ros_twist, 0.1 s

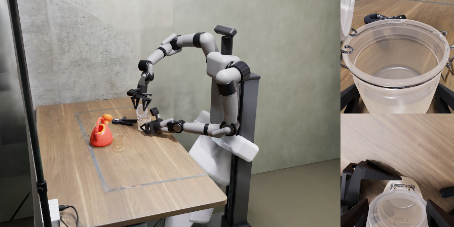R 396 -230 147, 19 15 -97, 57 -82 -2, 59. L 354 -242 29, 40 -89 -23, -91 -41 0, 77. Camera 940 1687 839, -33 -88 -34, -93 36 0

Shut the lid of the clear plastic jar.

right_twist: {linear: {x: -0.097, y: -0.066, z: -0.060}, angular: {x: 0.31, y: -0.46, z: 0.03}}
right_gripper: {position: 0.051}
left_twist: {linear: {x: 0.000, y: 0.000, z: 0.000}, angular: {x: 0.00, y: 0.00, z: 0.00}}
left_gripper: {position: 0.071}
